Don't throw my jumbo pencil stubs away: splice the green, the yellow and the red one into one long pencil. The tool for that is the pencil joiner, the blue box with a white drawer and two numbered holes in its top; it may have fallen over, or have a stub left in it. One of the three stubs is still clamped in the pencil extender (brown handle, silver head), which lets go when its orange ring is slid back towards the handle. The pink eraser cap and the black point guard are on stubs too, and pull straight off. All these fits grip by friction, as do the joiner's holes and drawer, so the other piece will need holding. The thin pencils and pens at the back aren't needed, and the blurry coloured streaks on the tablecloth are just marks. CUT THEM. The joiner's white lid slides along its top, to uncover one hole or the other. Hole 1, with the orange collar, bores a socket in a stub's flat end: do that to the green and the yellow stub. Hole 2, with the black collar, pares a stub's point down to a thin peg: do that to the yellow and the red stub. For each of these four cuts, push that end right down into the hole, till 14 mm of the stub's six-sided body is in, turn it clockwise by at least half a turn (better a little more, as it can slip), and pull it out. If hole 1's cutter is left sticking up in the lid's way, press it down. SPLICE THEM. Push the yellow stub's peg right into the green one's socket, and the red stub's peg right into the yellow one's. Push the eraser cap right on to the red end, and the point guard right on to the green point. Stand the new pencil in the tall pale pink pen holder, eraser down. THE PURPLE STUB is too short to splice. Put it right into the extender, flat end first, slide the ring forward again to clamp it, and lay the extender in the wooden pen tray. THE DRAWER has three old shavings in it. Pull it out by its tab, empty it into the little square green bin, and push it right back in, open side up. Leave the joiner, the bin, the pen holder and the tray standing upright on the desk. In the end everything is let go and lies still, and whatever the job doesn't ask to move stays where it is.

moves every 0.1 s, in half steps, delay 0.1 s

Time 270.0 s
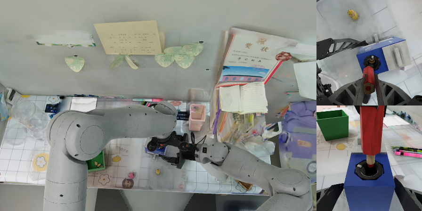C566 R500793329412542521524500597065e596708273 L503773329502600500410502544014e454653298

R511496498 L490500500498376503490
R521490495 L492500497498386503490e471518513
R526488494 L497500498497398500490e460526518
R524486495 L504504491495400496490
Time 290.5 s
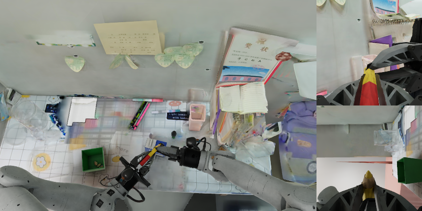C566 R495760320403500524500600500015e603709261 L496760318567500574574502433015e391710275

L499500502501500498487
L499500502500500500487
L499500502500500500487
hold
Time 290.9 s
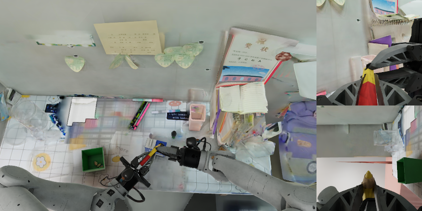C566 R495760320403500524500600500015e603709261 L496760318567499574574502433014e391710275

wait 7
R498500499501500498530
R498500499501500498530
R500500500500500500523
R502500504500502500505
R502500504
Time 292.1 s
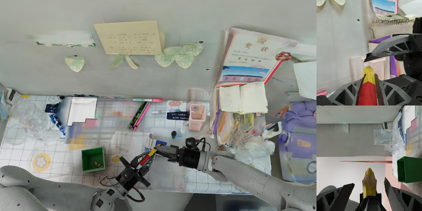C566 R494760319403500523500600500043e603709261 L496760318567499574574502433014e391710275

R503502502
R503502502
R503502502
R503502502
R514502501
R527502497500500497500
R531502495
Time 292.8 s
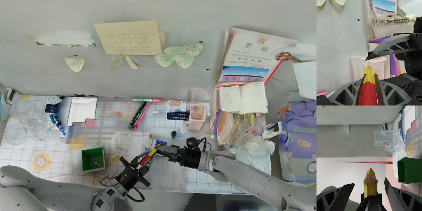C566 R496760319403500524500600500043e604708261 L496760318567499574574502433014e391710275

R531498495
R531498495501500498500
R521500498
R516494505503500490500 L501498508496500509490
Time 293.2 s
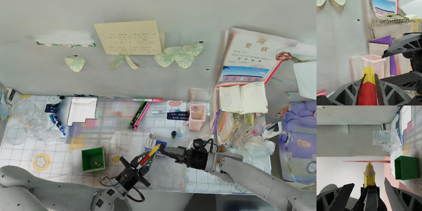C566 R502760318403501524501600500043e606706258 L496760318567499574574502433014e391709275

R520490510504500481500 L504498518492502519490
R524482515507500480500 L505492524492504519490
R513484509505498489500 L501492516496502512490
R504490505534496487500 L502492518495502516490
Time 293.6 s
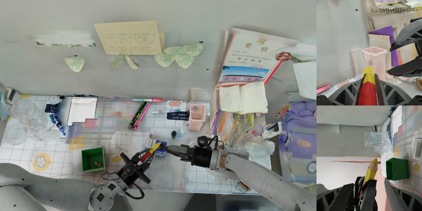C566 R506758319404512524512599502043e608702255 L496760321567511573573506432014e390705276

R500498503565492482500 L504498522490502525490
R502496504554492487500 L505488524493502517490
R502498504557492487500 L507486525493504520490
R502498504575492482500 L506494526488506531490
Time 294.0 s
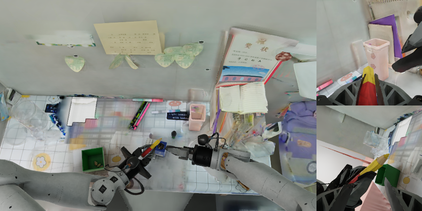C566 R506758319404513523522590539043e609701254 L497761324566526571571512430014e389699277

R500498503553494489500 L506486522493504520490
R499498502553492489500 L509484521494504518490e498480503
R500502500576490481500 L507500517484508528490e503476510
R499500502587490479500 L509490521486508527490
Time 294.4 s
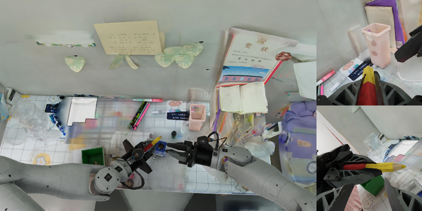C566 R506758320404513524526558577043e609701254 L497762328561545565565518426014e389693279

R499498502587488479500 L509488521490508525490
R504510505549492484500 L514492515488510526490
R507520510514498488500 L510496517488512526490
R509526511502500487500 L513494517488512526490
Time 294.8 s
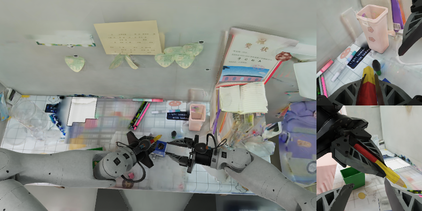C566 R506759320404515523525514596043e609701255 L498762331554563556556522420014e392687283

R510526510502498487500 L508498516486510529490
R509526509504498488500 L512496514486512527490
R509528511504498488500 L511498513487512525490e539478531
R507530510501500488500 L509500511488510523490e539480528
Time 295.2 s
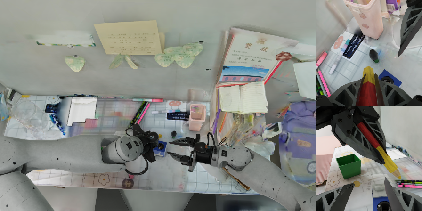C566 R508765322405523523525510596043e608701256 L499763333543579543545523414014e399680289

R507528510503500490500 L510500507488510521490
R504520505502498494500 L508498506491508516490
R504520505502500494500 L508500506490508517490
R505526506501500491500 L506508499484512523490
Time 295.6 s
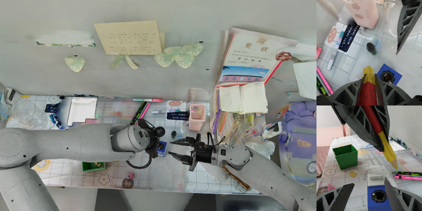C566 R510770323407528523526507596043e607701257 L500764333534588534536521409014e406676294

R504522505500498493500 L508502503488510516490e554454521
R505522506500498493500 L509502501490510517490e560446519
R507526507501500491500 L501508498485512524490
R505520506502500494500 L504506501489510519490
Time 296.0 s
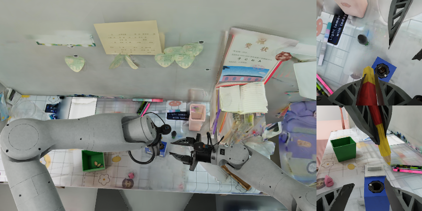C566 R511774324408533522525505597043e607702259 L501766332523595521527514405014e416669298

R502518504502498494500 L503506500491508516490e557462509
R502522504 L502508494489508515490e563456506
R502522504501500496500 L501504498489508515490
R503518502 L501504498492506511490
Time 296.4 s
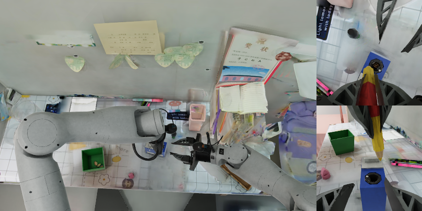C566 R511778325409536522525503597043e606703260 L502767331514598511520508402014e428662301

R502516501501500496500 L501506498496506509490e547472500
R502518504 L500508497494506508490e552466496
R502518504500498497500 L497506500496506509490
R502516501500498497500 L499504502496504509490
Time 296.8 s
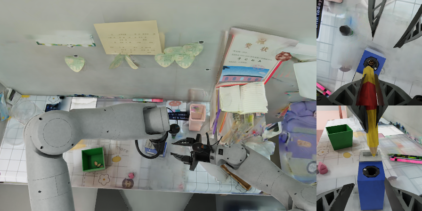C566 R512781325410538522525502597043e605704261 L502769330508600505515504401014e437658301

R502514501 L500506497494504508490e544480494
R502512501501500498500 L500506500496502505490e546474491
R502510501 L498504503
R499508502500500497500 L498506503500502503490
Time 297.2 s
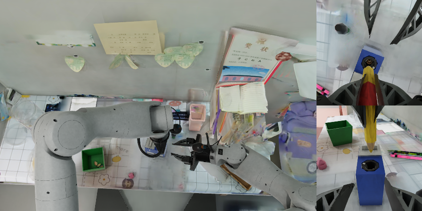C566 R513784325411539522524502597043e604705262 L502770329504600502513501401014e444655300

R499508502 L500510500
R500508503501500498500 L500512500498500503490e528490496
R500510503 L500512497e534488495
R502510501501500498500 L496508502
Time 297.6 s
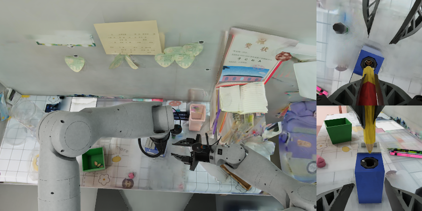C566 R513785326411540522524501597043e604705262 L502772329503600501513501401014e447654300

R500510500 L497508500
R502508501500500497500 L500510500499502502490
R500508500 L501512498e524500498
R500508503501498498500 L500512497e525498496
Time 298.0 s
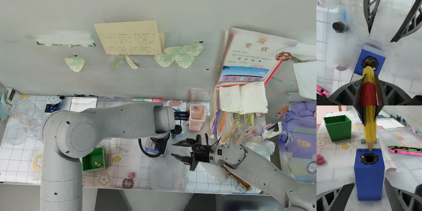C566 R513787326412541522524501597043e604705263 L502773329503600501512500401014e449654299

R500506503 L497506500
R502504501
hold
hold
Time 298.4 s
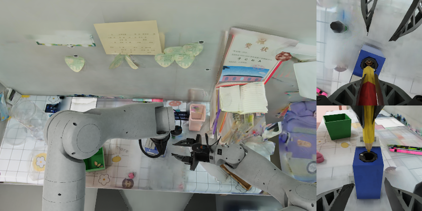C566 R513787326412542522524500597043e603706263 L502774329502600501512501401014e452653299

hold
R480510503501500498519
R464516506500500497519
R470512503498500499510
R479512505
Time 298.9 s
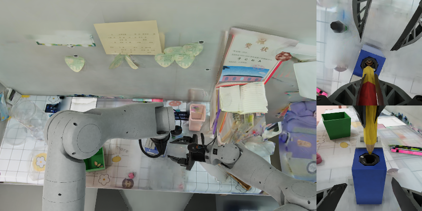C566 R509789327412542521524500597061e602707265 L502774329502600501512500401014e452653299

R480514508
R475512504
R488508503
R490508503
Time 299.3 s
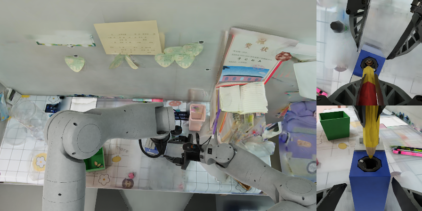C566 R505791328412542522524500597061e599709268 L502774329502600501512500401014e452653299

R491508506
R488506503
R489506505
R488508503
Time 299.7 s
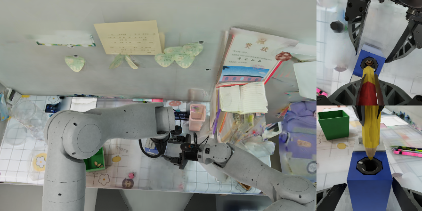C566 R503792328412542522524500597061e598710269 L502774329502600501512500401014e452653299

R489508505
R493504503
hold
hold
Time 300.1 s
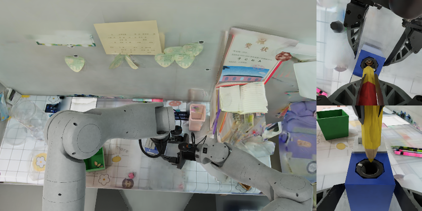C566 R501793329412543522524500597061e597711270 L502774329502600501512500401014e452653299

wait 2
R500500500500500500468 L500504500
R500500500500500500468 L500508497
R500500500500500500480 L500510497
R500500500500500500487 L500512497
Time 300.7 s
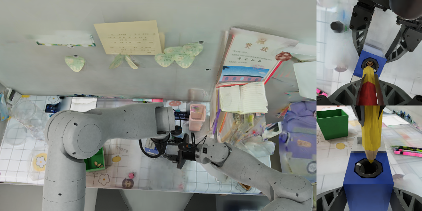C566 R501793329412543522524500597044e597711270 L502775330502600501512501401014e452654299

R500500500500500500487 L500512497
R500500500500500500487 L498512499
L500510500e513502499
L500508500e514500498
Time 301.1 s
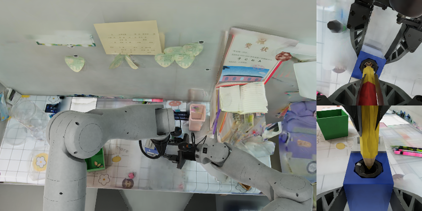C566 R501793329412543522524500597044e597711270 L502777329502600501512500401014e452655300

L497506500
L499506502
L499508502
L500510500
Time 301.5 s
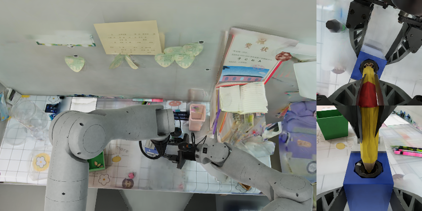C566 R501793329412543522524500597044e597711270 L502779329502600501512500401014e454655299

L500508500
L500504500
hold
hold
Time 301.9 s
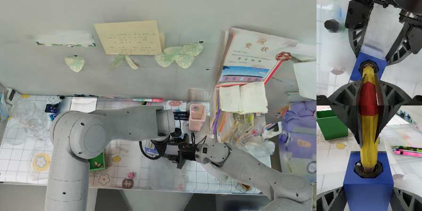C566 R501793329412543522524500597044e597711270 L502780329502600501512500401014e454656300

hold
L500504500
L500506500
L500506500
L500506500
L500506500
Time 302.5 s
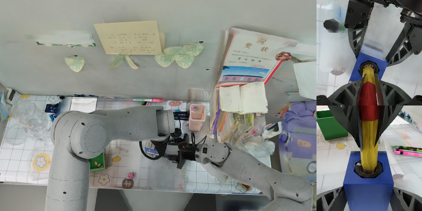C566 R501793329412543522524500597044e597711270 L502780329502600501512500401014e454657300

L500508500
L500508500
L500510500
L499508502
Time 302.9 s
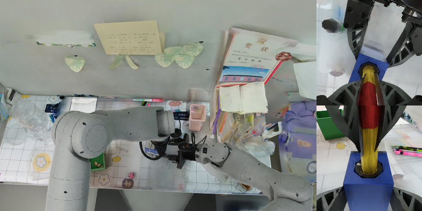C566 R501793329412543522524500597044e597711270 L502782329502600500512500401014e455658300

L499508502
L500510500
L500512500
L497510500
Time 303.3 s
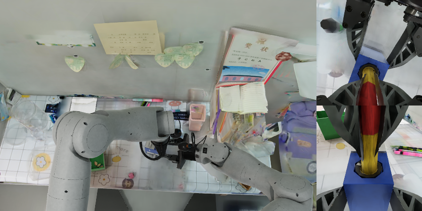C566 R501793329412543522524500597044e597711270 L502783329502600500512500401014e455659301

L499510502
L499510502
L499508502
L499504502
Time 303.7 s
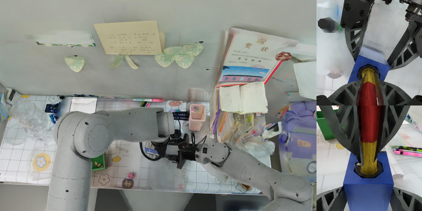C566 R501793329412543522524500597044e597711270 L502784329502600500512500401014e455660301

L499504502
L499504502
L499504502
L499504502
L499504502
L499504502
L499504502502544501490
L499504502502586501490
L499504502503598502490
L499504502503598502490e512498497
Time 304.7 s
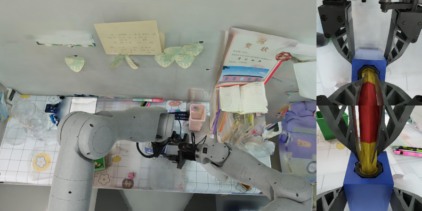C566 R501793329412543522524500597044e597711270 L502784329502600500472500404014e458658300

L499504502504598501490e504502501
L499504502503598500490
L499504502503598500490
L499504502503598502490
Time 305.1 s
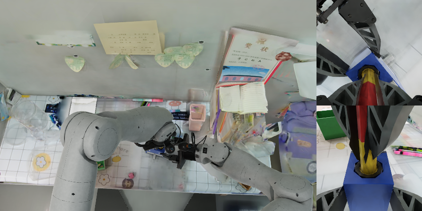C566 R501793329412543522524500597044e597711270 L502784329502600500415502448014e460657299

L499504502504598501490e495508504
L499504502504598501490e483512510
L500504500501594498490
L500504500503596500490
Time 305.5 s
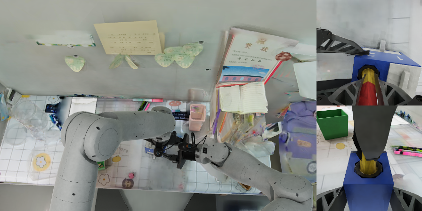C566 R501793329412543522524500597044e597711270 L502784329502600500402501520014e460658299

L500504500503596500490
L500504500502596501490e473518513
L500504500502596501490e468522514
L501504498501598498490
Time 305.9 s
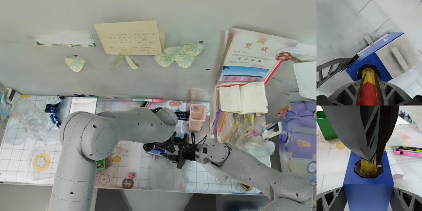C566 R501793329412543522524500597044e597711270 L502784329501600501439500579014e459658300

L501504498501602498490
L498504499503606500490
L498504499503606500490
L498504499503602502490e517494493
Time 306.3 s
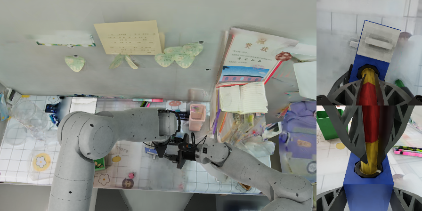C566 R501793329412543522524500597044e597711270 L502785329503600500508500600014e458658300

L498504499503600502490e516496495
L498504499502598501490
L497488500502556501490
L497472500502514501490
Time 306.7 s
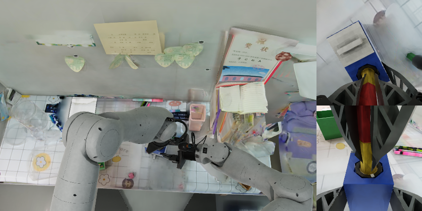C566 R501793329412543522524500597044e597711270 L502784329502600500569499573014e461656298

L500448500
L503432502e473458486
L502454504e479474492
L502482504
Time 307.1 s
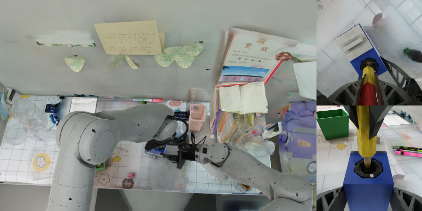C566 R501793328412543521524500597044e597711270 L502776329501600500571499570014e460651296

hold
hold
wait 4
R500500500500500500521 L503500500498456499490
R500500500500500500521 L501500498498412499490
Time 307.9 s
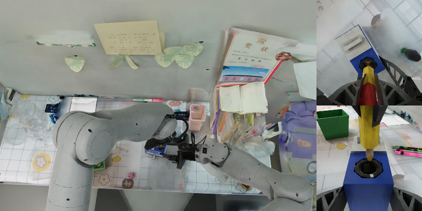C566 R501793329412543522524500597046e597711270 L502774329502600501566499575014e458650296

R500500500500500500515 L502502497497396498490
L502502494497396498490
R510494497 L502504494496402499490
R521490495 L501504491494408498490
